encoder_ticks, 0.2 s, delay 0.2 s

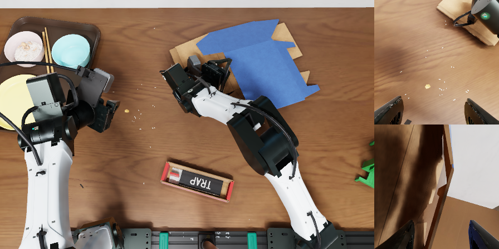R joints 40 142 97 -17 73 -39, 494 -65 67, 70 -66 -26, 31 -5 95, 44. L joints 14 71 54 -37 30 33, 329 249 201, 61 -35 -71, -48 -88 1, 50. Camera 18 52 908, 33 1 -94, 0 -100 -1
2505,3663,3153,1854,2883,1605,44,2202,2860,2668,1626,2388,2419,50

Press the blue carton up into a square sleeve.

2485,3403,3016,1668,2691,1839,44,1991,2932,2560,1875,2318,1948,50
